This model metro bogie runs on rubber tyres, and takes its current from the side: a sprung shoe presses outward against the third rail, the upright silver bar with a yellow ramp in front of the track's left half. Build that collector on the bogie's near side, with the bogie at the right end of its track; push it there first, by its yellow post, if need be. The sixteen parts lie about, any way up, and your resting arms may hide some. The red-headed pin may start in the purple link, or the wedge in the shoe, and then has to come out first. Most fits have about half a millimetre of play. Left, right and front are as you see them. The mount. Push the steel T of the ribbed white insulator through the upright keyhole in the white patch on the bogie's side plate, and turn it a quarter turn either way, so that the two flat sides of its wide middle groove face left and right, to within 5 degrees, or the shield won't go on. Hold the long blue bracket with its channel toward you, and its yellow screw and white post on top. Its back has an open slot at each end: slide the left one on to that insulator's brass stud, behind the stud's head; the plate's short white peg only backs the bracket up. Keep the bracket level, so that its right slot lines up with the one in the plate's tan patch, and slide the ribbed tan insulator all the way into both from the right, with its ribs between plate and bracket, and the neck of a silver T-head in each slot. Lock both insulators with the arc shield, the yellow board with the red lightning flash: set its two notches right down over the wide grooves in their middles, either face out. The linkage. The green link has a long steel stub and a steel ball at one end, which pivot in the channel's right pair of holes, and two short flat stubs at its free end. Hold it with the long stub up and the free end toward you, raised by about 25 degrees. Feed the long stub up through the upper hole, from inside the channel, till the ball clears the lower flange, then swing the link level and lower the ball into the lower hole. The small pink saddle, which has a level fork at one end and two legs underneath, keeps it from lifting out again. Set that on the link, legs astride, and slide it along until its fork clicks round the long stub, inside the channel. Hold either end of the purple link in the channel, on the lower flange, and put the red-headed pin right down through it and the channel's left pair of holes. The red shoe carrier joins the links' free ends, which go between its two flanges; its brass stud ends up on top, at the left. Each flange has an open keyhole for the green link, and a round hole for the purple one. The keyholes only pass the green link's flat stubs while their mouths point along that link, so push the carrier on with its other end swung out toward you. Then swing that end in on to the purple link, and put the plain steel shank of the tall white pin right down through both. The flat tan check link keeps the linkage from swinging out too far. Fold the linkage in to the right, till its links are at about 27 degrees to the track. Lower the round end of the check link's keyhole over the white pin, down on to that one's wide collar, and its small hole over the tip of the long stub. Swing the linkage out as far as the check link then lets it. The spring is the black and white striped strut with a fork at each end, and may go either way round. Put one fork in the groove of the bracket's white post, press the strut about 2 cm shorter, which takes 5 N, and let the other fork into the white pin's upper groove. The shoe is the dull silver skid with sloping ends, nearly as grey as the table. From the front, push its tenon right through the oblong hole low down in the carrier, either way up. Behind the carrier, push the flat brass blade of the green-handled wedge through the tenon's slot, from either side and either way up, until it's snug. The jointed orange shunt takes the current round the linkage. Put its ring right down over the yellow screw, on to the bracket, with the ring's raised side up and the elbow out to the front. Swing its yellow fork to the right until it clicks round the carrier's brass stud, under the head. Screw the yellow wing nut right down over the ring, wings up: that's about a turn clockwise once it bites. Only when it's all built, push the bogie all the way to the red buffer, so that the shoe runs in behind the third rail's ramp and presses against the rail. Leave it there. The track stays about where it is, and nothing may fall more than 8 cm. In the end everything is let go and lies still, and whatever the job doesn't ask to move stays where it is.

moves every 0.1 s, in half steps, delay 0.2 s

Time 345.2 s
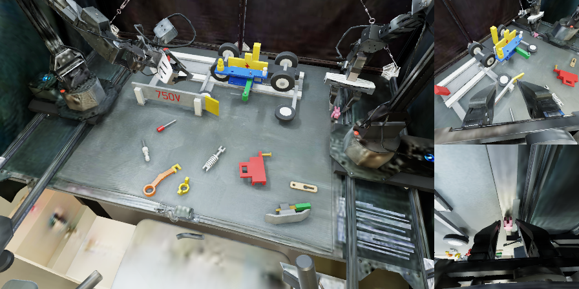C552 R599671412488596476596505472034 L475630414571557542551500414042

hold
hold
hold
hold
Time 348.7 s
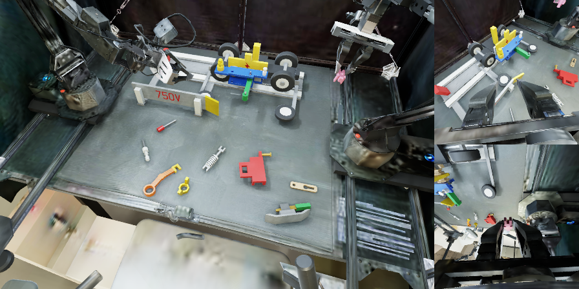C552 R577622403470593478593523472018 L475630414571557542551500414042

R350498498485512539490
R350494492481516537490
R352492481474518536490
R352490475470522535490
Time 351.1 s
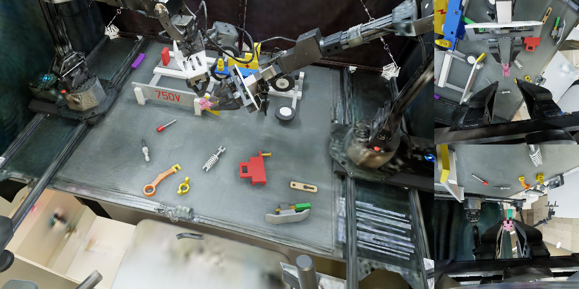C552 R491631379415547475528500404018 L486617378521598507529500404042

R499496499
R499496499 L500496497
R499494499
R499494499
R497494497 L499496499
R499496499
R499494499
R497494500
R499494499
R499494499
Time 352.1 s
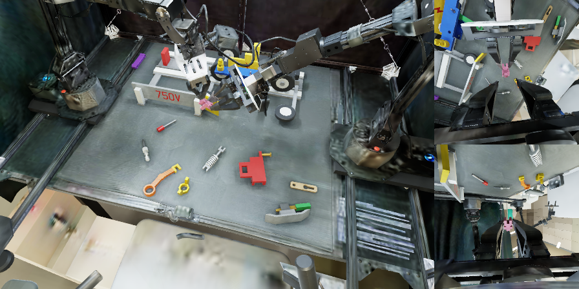C552 R491631379415547475528500404018 L486617378521598506529499404042

R499494499
R497494500
R499494499
R497494500
hold
R499496499
R497494497 L500496500
R497496500
R499496499
R497494497
R499494499
R500496497
R497494500
R497496500
R499494499
R497494500
R497494497
R497492497
R499494499
R499494499
R499494499
R499494499
R497494500
R499494499 L506510506
R499494499 L510520510
R499494499 L513534512
R497494500 L512540511501498499500
R499494499 L509534511
R499496499 L510530510
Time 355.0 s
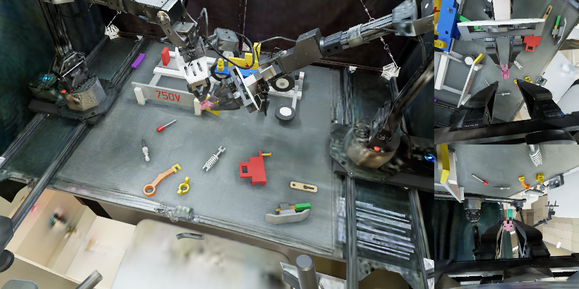C552 R491631379415547475528500404018 L487621378522597505528499404042

R499494499 L512528511
R499494499 L510528510
R499494499 L510528512
R497496500 L509528511
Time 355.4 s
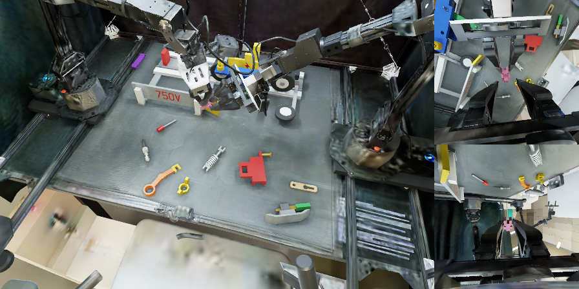C552 R491631379415547475528500404018 L487624378523597505528499404042

R499496499 L509528511
R499494499 L503526506504500504500
R499496499 L501522501
R499494499 L500520500
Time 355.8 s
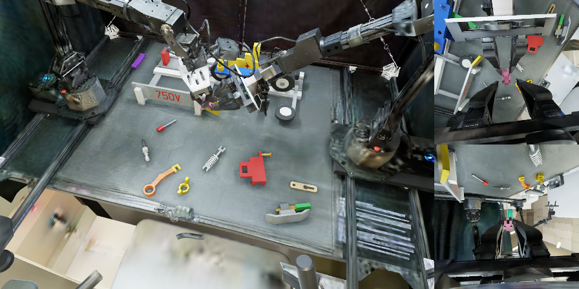C552 R491631379415547475528500404018 L488626379523597505528499404042

R499494499 L500518500
R497494497 L501516501
R499496499 L501514501
R499494499 L501514499
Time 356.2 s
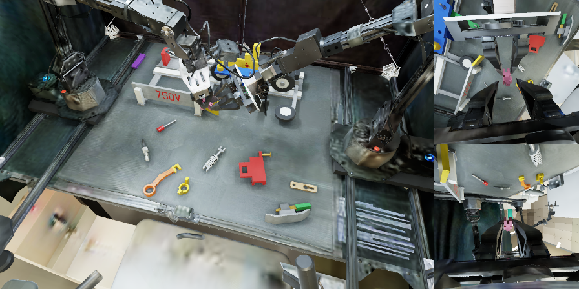C552 R491631379415547475528500404018 L488627379523597506528500404042

R498496496 L503514500
R499494499 L503514500
R497494500 L501512501
R499496499 L501514499
R497494500 L504512501
R499494499 L503514500
R497494500 L503514500
R499494499 L503512500
R499494499 L503514500
R497494500 L503512500
R499494499 L508512497
R499494499 L514508497500502500500
R497494497 L510504496
R497492497 L508498497
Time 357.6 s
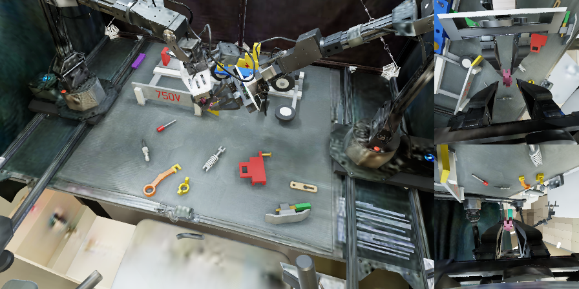C552 R491631379415547475528500404018 L488629379521597507528501404042

R497494500 L504498501
R497494497 L496498504500500500500
R499494499 L499498504
R499494499 L497498503
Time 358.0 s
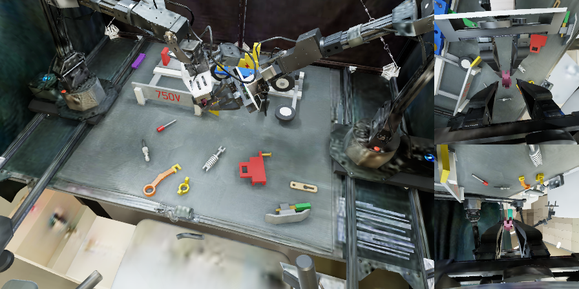C552 R491631379415547475528500404018 L488629379522597507528501404042

R499494499 L499496504
R497494497
R497494497 L499496501
R499494499 L500496503
R499494499 L500496503
R499494499 L499496504
R499494499 L499496501
R499494499 L500494503
R499494499 L500494500
L500494503
R499496499 L500494503
R497496500 L500494503
L500494500
R499496499 L500494503
R497496500 L500494503
R497496500 L500494503
L500494500
L500494503
L500494503
R499496499 L500494503
R497494500 L500494500
R499496499 L500494503
R497494500 L500494500
R497496500 L500494503
R497496500 L500494503
L500494503
R499496499 L500492503
L500494503
L499494501
L499494501500500500468
R497496500 L500494503500500500468
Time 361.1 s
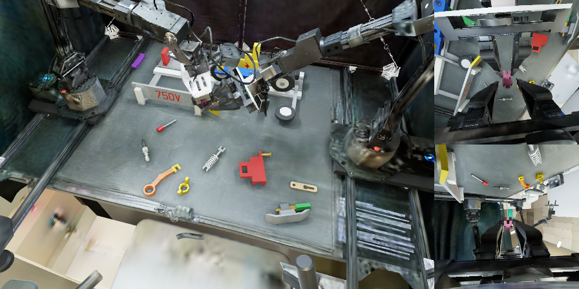C552 R491631379415547475528499404017 L488630379521597507528501404042

L500494503500500500480
L501494501499500499490
L501494501499500499490
L501492501499500499490
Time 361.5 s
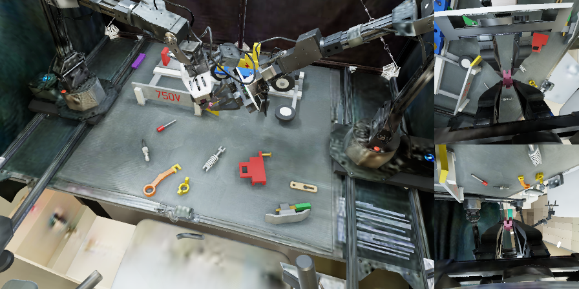C552 R491631379415547475528499404018 L488629379521598507528501404021

R499496501 L500494503
L501494501
L501494501
L501494501
L501494501
L503492503
R499496501 L501494501
R499496501 L500496500
L500494500
L501494501
L501494501
L501496501
L501496501
R502494507501502501527 L501494501
R500488514502504504527 L501496501
R516486515501502501519
R530490518 L501496501
R541492515 L501496501
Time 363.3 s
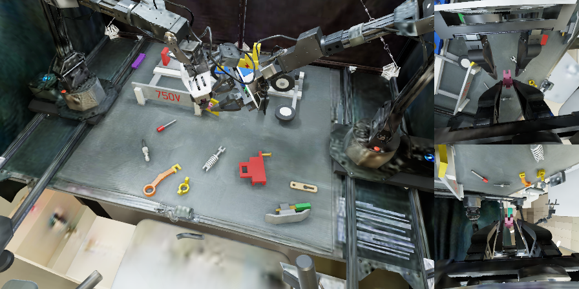C552 R491628380414545476528501404043 L488629379521598507528501404021

R544500512 L501494501
R541506509 L502496504
R537510505497502494500 L501494501
R533514503497502494500 L503494503
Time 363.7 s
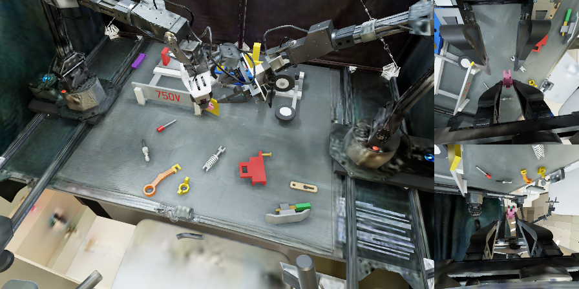C552 R496623382413544476528502404043 L488629379521598507528501404021

R528516502498500493500 L502496504
R527518504497500492500 L502496504
R523520502497502492500 L501496501
R515524495497500494500 L501496501
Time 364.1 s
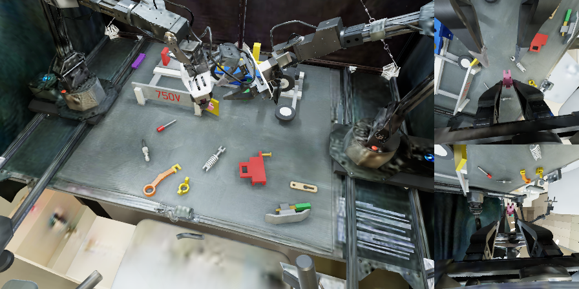C552 R500621383413544476528502404043 L488629379521598507528501404021

R510530487496498493500 L501494501
R508530488496498493500 L501496501
R508530491497498492500 L502496504
R508530491497498492500 L503494503
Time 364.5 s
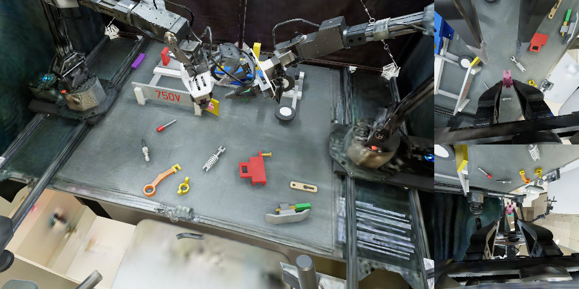C552 R500621383413544476528502404043 L488629379521598507528501404021

R508530491497498492500 L500496503
R507530493496500493500 L501496501
R507528493496500493500 L501496501
R507530493496500493500 L501496501
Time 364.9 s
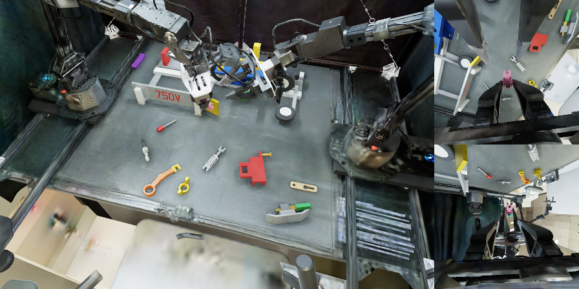C552 R500621383414544476528502404043 L488629379521598507528501404021

R507530493497500492500 L501496501
R508530494497500492500 L501496501
R508530494497500492500 L502496504
R507530493496500493500 L501496501
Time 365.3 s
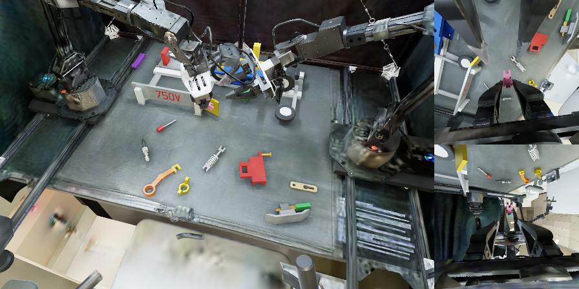C552 R500621383414544476528502404043 L488629379521598507528501404021

R507528493496500493500 L503496503
R508528494496500493500 L503494503
R508530491497498492500 L501496501
R507530493497498492500 L501496501
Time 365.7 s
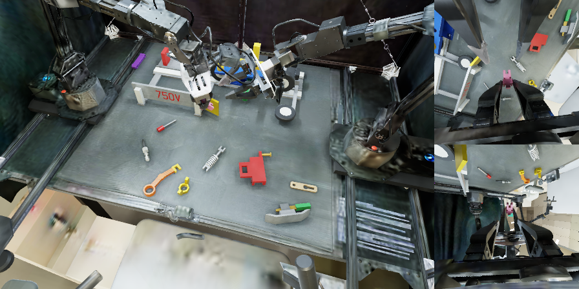C552 R500621383413544476528502404043 L488629379521598507528501404021

R507528493497498492500 L502496504
R508528494496500493500 L502496504
R506524494497500494500 L501496501
R507526496497500494500 L500496503
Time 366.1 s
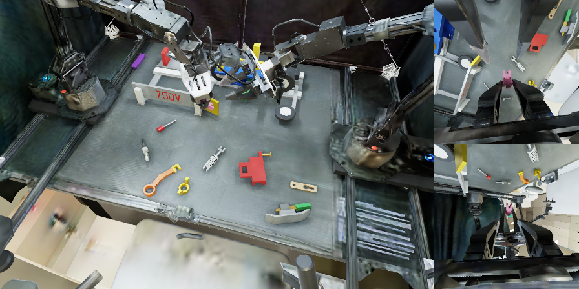C552 R500621383414544475528502404043 L488629379521598507528501404021

R507528496498500493500 L501496501
R520538470503488489500
R534548447511476486500 L500496503
R557552414524456481500 L501496501
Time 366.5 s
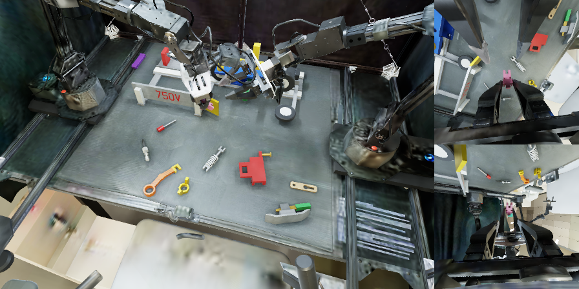C552 R501622382414545475530503405043 L488629379521598507528501404021

R572554395536442479500 L500496503
R587558397543436478500 L523496519508490494490
R595562409546436478500 L545496537514478491490
R604564431549438475500 L564504555525464488490
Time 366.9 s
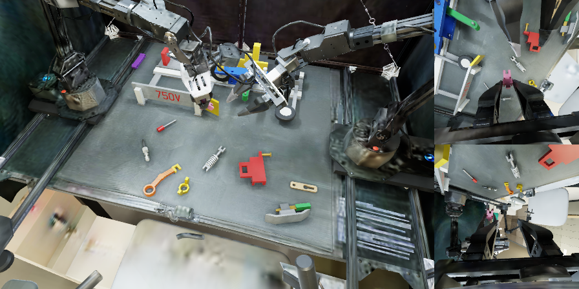C552 R512627365431561460562520424043 L489629380522597509530502405021

R608568448552440475500 L572510569532454486490
R610566472555440475500 L574512579535450484490
R610566489556442476500 L571506579536450479490
R605560512560446477500 L567502578536450476490
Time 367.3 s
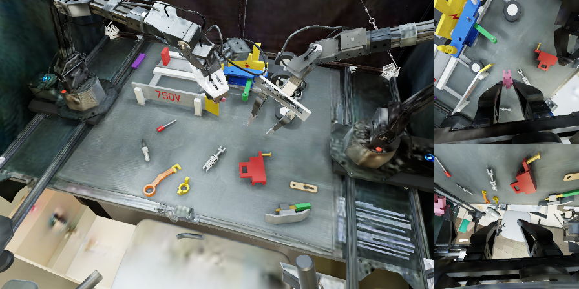C552 R526634357451578460584530456043 L499631389524592530552513416021

R601556527563448477500 L563498576536452474490
R592546549566452480500 L558496572536454471490
R586540563569454480500 L554492571536454468490
R573524577572458483500 L548488568534456464490
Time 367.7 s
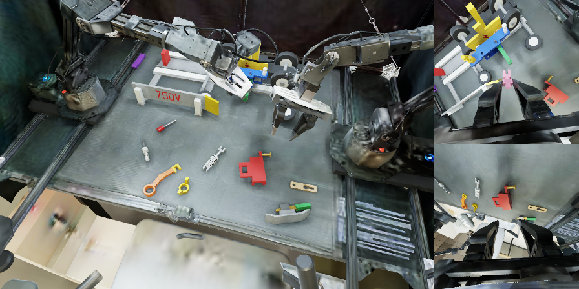C552 R542639360469593480595531496043 L510632400525580555577518438021

R563512588575460485500 L544484567534458464490
R549496599576464490500 L540480563534460461490
R538482605579468492500 L537480560534460458490
R527462608581474497500 L522510546526472470490
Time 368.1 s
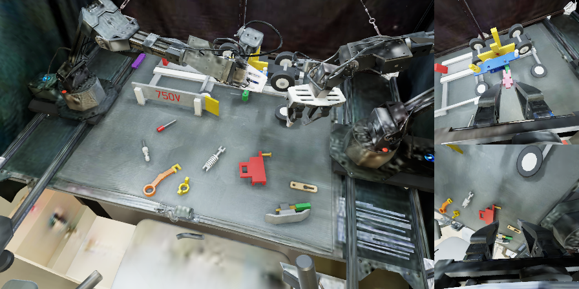C552 R552638374475595515593520531043 L517631410524562575593509463021

R517446604582476501500 L511540535519482483490
R509448586569480503500 L505544521511490491490
R503456566555486503500 L502538518507496498490
R501474540533492501500 L500530514
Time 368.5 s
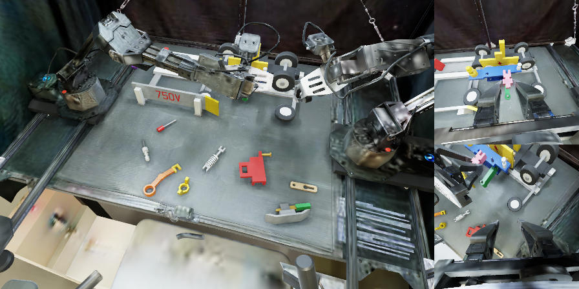C552 R555627391466579551587505549043 L520636415521549584597499476021

R498488520516496501500 L500530514
R497502509507498498500 L497522511
R499508507507500496500 L497512503
R499510504506500494500 L496504504
